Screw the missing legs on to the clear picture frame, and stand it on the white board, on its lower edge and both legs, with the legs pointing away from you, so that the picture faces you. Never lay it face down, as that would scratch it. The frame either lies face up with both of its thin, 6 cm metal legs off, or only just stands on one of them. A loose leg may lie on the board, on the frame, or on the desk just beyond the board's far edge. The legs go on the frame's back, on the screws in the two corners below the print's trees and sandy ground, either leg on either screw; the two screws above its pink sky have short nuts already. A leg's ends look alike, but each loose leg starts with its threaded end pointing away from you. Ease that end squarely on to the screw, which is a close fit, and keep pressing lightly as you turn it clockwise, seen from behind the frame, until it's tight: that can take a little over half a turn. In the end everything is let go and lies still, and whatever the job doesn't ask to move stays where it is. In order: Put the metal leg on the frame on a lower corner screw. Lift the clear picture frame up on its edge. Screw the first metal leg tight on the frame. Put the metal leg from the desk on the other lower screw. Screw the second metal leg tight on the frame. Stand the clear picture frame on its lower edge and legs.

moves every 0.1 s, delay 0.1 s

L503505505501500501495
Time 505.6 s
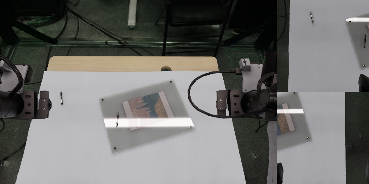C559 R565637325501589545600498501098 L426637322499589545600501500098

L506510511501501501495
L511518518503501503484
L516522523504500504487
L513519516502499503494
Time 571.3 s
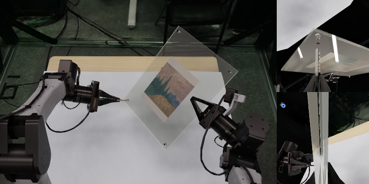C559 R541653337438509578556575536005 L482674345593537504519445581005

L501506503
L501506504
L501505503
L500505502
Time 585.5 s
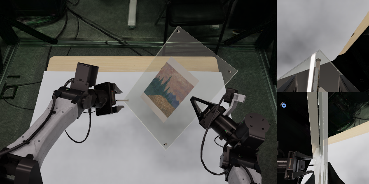C559 R541653337437509577555575536005 L484678347556575536489463592045

L506500500500501500481
L507500500500500500481
L506501501500500500488
L503501502
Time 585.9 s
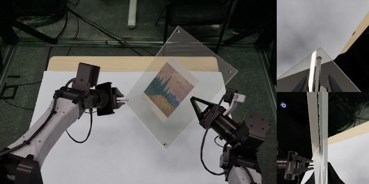C559 R541653337437509577555575536005 L485677347556575536490464593021

L502501502
L502501502
L502501502
L502501502
L502501502
L502501502
L501501502
L501501502
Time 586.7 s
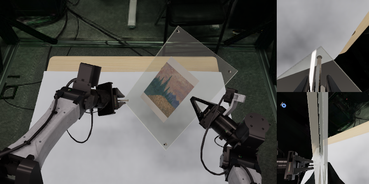C559 R541653337437509577555575536005 L486677347556575536490463592021

L501502501
L500502501
L500503501
L500503501
L500503501
L500503501
L500503501
L500503501
L500503500
L500503500
L500503500
L500503500
L500503500
L500503500
L500503500
L500503500
L500502500
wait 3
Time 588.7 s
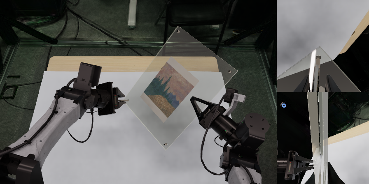C559 R541653337437509577555575536005 L486677347556575536490463592021

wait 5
L500501500500500500490
L500501500500500500490
L500500500500500500488
L500500500500500500490
hold
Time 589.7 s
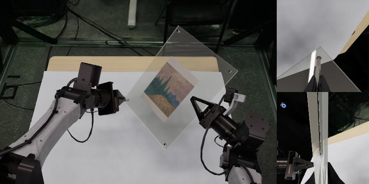C559 R541653338437509578555575536005 L486677347556575536490463592005

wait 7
R498500499 L500501500
R497499498500499501496 L501502500
R497499498500498501496 L501502500
R496498497 L501502500
R496498497 L501502500509512506497
R496498497 L500502500519524512497
R496498497 L500502500527535517497
R496498497 L500502500532541520497
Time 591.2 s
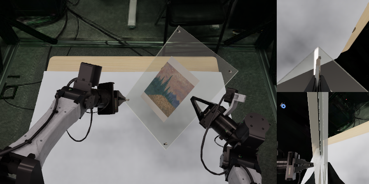C559 R541653338438509578555576535005 L486678347556575536507452588005

R496498497501497501496 L500502500534544521497
R496499496501497500496 L500502500535545522497
R495499496500497500496 L500501500536546523497
R495499496501496500496 L500501500536547523497
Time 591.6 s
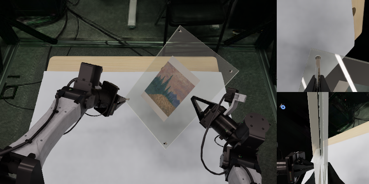C559 R542653338439509578555576534005 L486678348556575536548435559005

R495499496501496500496 L500501500537547523497
R494499496501496500496 L500501500537548523497
R494499495501496500496 L500501499538549523497
R494500495501495500496 L501500499538550524496
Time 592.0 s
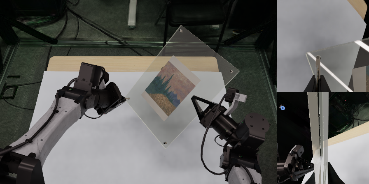C559 R542652338439509579555576534005 L485678348555575536579439506005

R494500495501495500496 L501500499529538518496
R493500495500495500496 L501499499520526512496
R493500495500495500496 L502499498512516506497
R493500495501495500496 L502499498507511504497
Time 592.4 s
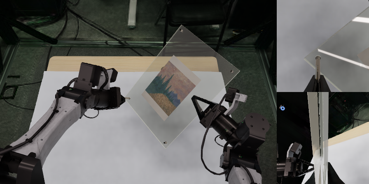C559 R542652338439509579555576534005 L485678348555575536584449480004

R493500495501495500496 L502499498505508502497
R493500495500495500496 L502499498505508502497
R493500495500495500496 L502499498505507502497
R493500495501495500496 L502499498505507502497
R493500495501495500496 L502499498505507502497
R493500495500495500496 L502499498505507502497
R493500495500495500496 L502499498505507502497
R493500495501495500496 L502499498505507502497
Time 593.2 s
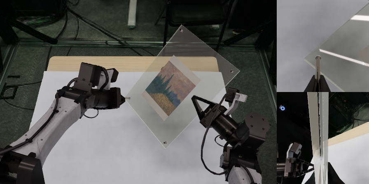C559 R542652338439509579555576534005 L485678348555575536584450478004

R493500495501495500496 L502499498504507502497
R493500495500495500496 L502499498503506501497
R493500495500495500496 L502499498503504500497
R493500495501495500496 L502499498502503500497
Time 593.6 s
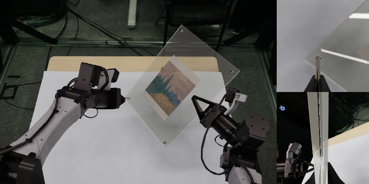C559 R542652338439509579555576534005 L485678348555575537584452475005

R493500495501495500496 L502499498501503500497
R493501495500495500496 L502499497501503500538
R493500495500495500496 L502499498501503500538
R494500495500496500496 L502499498500501499523
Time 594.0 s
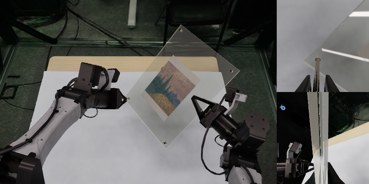C559 R541652337437508577554576536005 L485678348555575537584454470041

R497501498 L502499498
L502499497498498498500
L502500497497498498500
R500501500 L501500497497498498500
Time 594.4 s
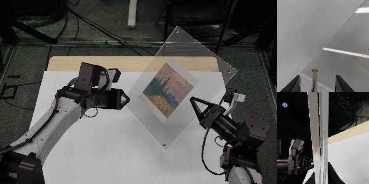C559 R541652337436508576553577536005 L486678349555575537583454469041

R501501501501501499496 L501500497497498498500
R502502501 L497495495497498497500
R503503502501502498496 L493489492497497497500
R503503502 L485480488497497497500
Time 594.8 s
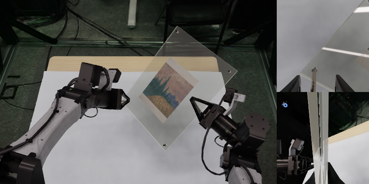C559 R541652337436508576554576536005 L485678347555576535583454468041

R503502502 L479470485498497497500
R503502502 L470475499503493499500
R503502502 L465485513508490502500
R503502502 L467496516508489503500
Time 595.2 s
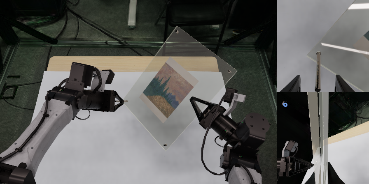C559 R541652337436508576554576537005 L477673347553575541585457469041

R503502502 L464509516507487506494
R503502502 L461519514505486507494
R503502502 L457524515505484508500
R502502501 L467518509502487506500
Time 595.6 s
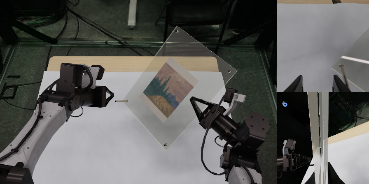C559 R541652337437509577555575537005 L468677354543573553590466473036

R502502501 L465520506501486506500
R501502501 L462521509503485507500
R500502500 L455525509503483508500
R500502500 L452527507503482508500
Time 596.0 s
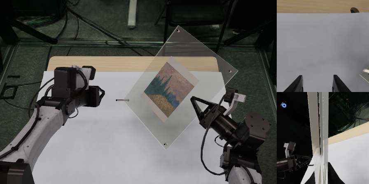C559 R541652337437509577555575536005 L460680358534571562594473479036

R500502500 L450528505503481509500
R500502500 L451528502502481508500
R500502500 L450528499501481508500
R500502500 L448529497501480508500
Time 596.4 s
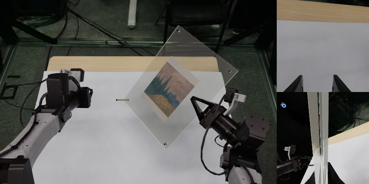C559 R541652337437509578555575536005 L446685361516565574598485491036

R500502500 L451528495500481508500
R500502500 L453526492500481507500
L457523490500482506500
R500502500 L460521488500483505500
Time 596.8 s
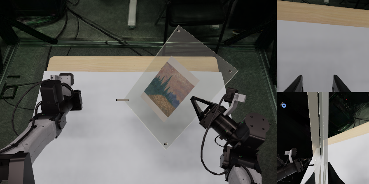C559 R541652337437509578555575536005 L434689361500561579600494504036

R500502500 L465520488499485504500
R500502500 L472518489498487502500
R500503500 L476517490498488501500
R500502500 L478515490498489501500
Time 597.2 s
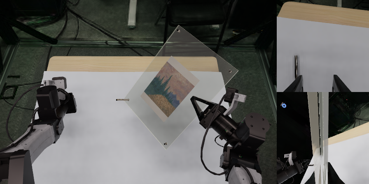C559 R541652337437508578555575537005 L428690360492559580599498511036

R500502499 L479515489498490500500
R500502499 L480514489498490500500
R500502499 L481514489498491500500
R500502499 L482514490498491500500
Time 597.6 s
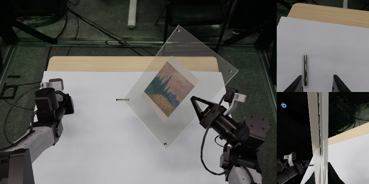C559 R541652338437508578555575537005 L425691360487557581599501515036

R500502499 L483514490497491499500
R500502499 L486514490497492498500
R500502499 L488513491497493498500
R499502499 L490512491497493498500
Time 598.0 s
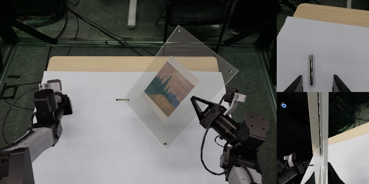C559 R541652338437508578555575537005 L423692359484557581598502517036

R499502499 L490512491497494497500
R499502499 L491511491497494497500
R500502499 L491511491497494497500
R500502500 L492511492497494497500
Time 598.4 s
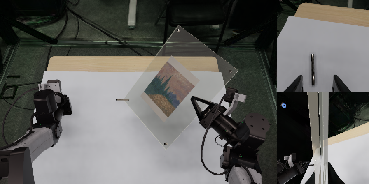C559 R541652338437508578555575537005 L422692359484557580598503518036

R500502499 L492511492497494497500
R499502499 L492511492497494497500
R499502499 L492511492497494497500
R499502500 L492511492497494497500
R500502500 L493510492498495497500
R500502499 L495508494498496497500
R500502499 L497504497499497498500
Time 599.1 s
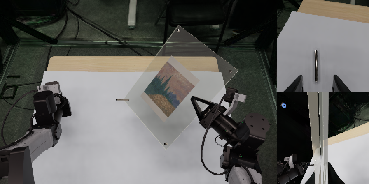C559 R541652338437508578555575537005 L421694357482559579598502521036

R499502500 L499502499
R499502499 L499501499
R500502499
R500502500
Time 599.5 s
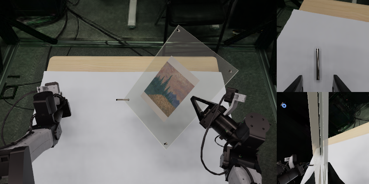C559 R541652338437508578555575537005 L420695357481559578597502522036

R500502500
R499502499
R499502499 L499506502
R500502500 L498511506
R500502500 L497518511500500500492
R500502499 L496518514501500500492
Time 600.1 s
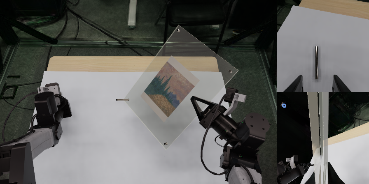C559 R541652338437508578555575537005 L420699358481560577597501523032

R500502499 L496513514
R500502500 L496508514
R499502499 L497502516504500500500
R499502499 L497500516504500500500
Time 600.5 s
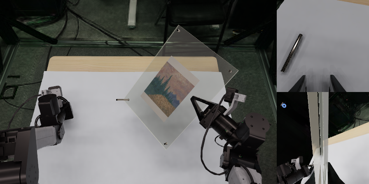C559 R541652338437508578555575537005 L419707359481562576597502523028

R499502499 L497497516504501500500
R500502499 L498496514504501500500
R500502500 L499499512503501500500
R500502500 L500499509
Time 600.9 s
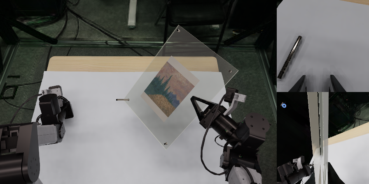C559 R541652338437508578555575537005 L418707361480561577597502524028

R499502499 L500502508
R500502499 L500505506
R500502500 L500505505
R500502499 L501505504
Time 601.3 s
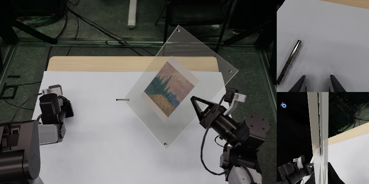C559 R541652338437508578555575537005 L418707363480559578597501524028

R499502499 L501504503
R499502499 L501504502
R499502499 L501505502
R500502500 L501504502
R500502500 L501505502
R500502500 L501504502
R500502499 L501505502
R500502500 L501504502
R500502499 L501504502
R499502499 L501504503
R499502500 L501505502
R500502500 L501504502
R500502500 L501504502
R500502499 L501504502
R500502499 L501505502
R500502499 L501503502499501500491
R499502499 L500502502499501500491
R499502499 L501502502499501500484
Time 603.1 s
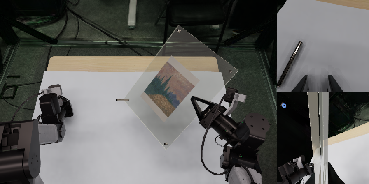C559 R541652338437508578555575537005 L418707363479559578597502525020

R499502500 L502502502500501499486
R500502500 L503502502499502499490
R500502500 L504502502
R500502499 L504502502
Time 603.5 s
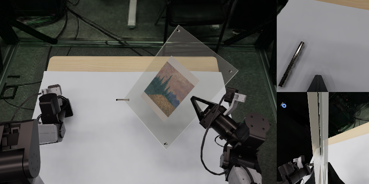C559 R541652338437508578555575537005 L417707363479559578597502525000

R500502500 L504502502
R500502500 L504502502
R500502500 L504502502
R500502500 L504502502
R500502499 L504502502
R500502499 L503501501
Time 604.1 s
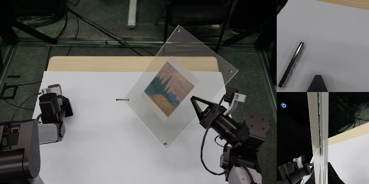C559 R541652338437508578555575537005 L417707363479559578597502525000

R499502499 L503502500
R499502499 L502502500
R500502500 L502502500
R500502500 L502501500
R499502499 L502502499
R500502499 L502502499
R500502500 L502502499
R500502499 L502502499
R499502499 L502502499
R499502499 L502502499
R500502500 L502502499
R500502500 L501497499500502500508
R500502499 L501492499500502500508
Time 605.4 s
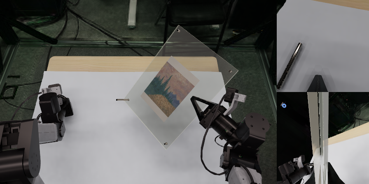C559 R541652338437508578555575537005 L418707364481559578597501523003

R500502500 L498484499500505500515
R500502500 L493475498501507501510
R499502499 L482475500503513502511
R499502499 L473476504505518503507
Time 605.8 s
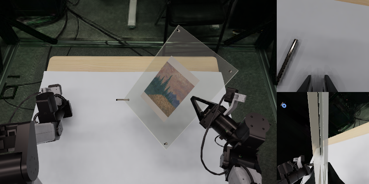C559 R541652338437508578555575537005 L417707361488564576599498517019

L479477508506515503500
R500502500 L485479511507517504506
R500502500 L488483512507517504506
R500502499 L488486511506515504500
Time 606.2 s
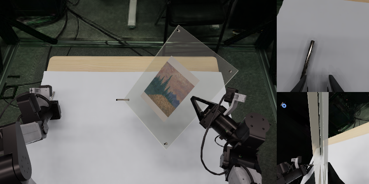C559 R541652338437508578555575537005 L411706361501563578600496502027

L490490510506510504500
L495491511506507504500
L496493511506504504500
R499502500 L495496509505502504500
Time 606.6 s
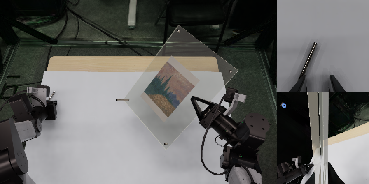C559 R541652338437508578555575536005 L410707362508561579600496493028

L494498507504500504500
L493499504502499503500
L493501503501498503500
L493504502501498503500
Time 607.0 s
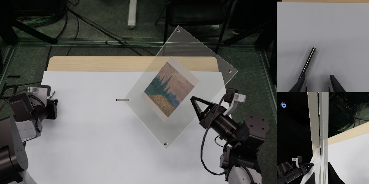C559 R541652337437509578555575536005 L410707364509559580600497491028

L493504502501498503500
L493504500500498503500
L494504499499498502500
L494504499499497502500
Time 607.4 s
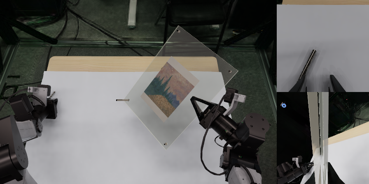C559 R541653338437509578555575536005 L410707364509558581600498490028

L494504499499497502500
L493504499499497502500
L493504499499497502500
L494504499499497502500
L494504499499497502500
L493504499499497502500
L494504499499497502500
L493504499499497502500
L494504499499497502500
L494504499499497502500
L493504499499497502500
L494501499499497502500
L495497499499497502500
L495491499499497502500
L496484501500497502500
L495479501500501503500
L493475502502504503500
L490475504504511504505
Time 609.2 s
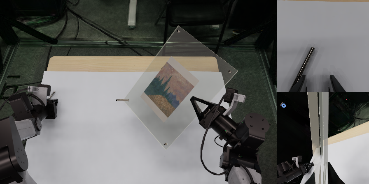C559 R541653338437509578555575536005 L410707363512562577599495489028

L487476505506516504505
L487476507508513505500
L489477510509516506500
L492481509507518505500
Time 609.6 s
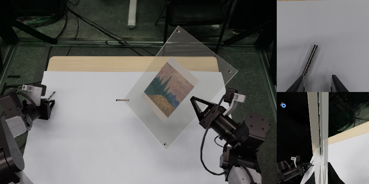C559 R541653338437509578555575536005 L408705362523562575597493476032

L491482509508517505500
L489480510510518506507
L490481508509519505507
L490482509509516506500
